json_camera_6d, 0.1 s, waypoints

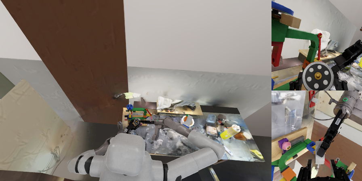R 57 285 1079, -77 13 62, -62 -36 -70, 42. L 11 293 1114, 75 -57 34, 60 36 -71, 66. Camera 1193, 2 -65 -76
{"right": {"position": [0.057, 0.285, 1.079], "rotation": [-0.132, 0.926, -0.355, -0.620, -0.356, -0.699], "gripper": 0.042}, "left": {"position": [0.011, 0.293, 1.114], "rotation": [-0.283, -0.740, -0.610, 0.600, 0.359, -0.715], "gripper": 0.066}}

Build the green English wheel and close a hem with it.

{"right": {"position": [0.052, 0.285, 1.085], "rotation": [-0.132, 0.926, -0.354, -0.620, -0.356, -0.699], "gripper": 0.044}, "left": {"position": [0.011, 0.293, 1.114], "rotation": [-0.274, -0.745, -0.609, 0.599, 0.363, -0.714], "gripper": 0.052}}
